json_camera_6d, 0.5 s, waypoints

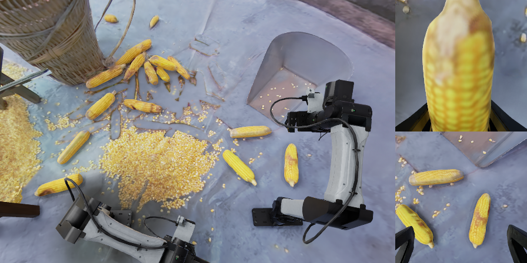R 370 -27 748, -3 5 100, 100 0 3, 98. L -68 406 725, -1 36 93, 95 30 -10, 52. Camera 930, 1 -50 -87
{"right": {"position": [0.370, -0.027, 0.748], "rotation": [0.000, -0.999, 0.053, 0.999, 0.002, 0.033], "gripper": 0.098}, "left": {"position": [-0.068, 0.406, 0.725], "rotation": [0.319, -0.882, 0.347, 0.948, 0.302, -0.104], "gripper": 0.052}}

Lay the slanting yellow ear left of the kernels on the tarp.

{"right": {"position": [0.370, -0.027, 0.748], "rotation": [0.000, -0.999, 0.053, 0.999, 0.002, 0.033], "gripper": 0.098}, "left": {"position": [-0.054, 0.436, 0.745], "rotation": [0.114, -0.927, 0.356, 0.993, 0.111, -0.030], "gripper": 0.011}}
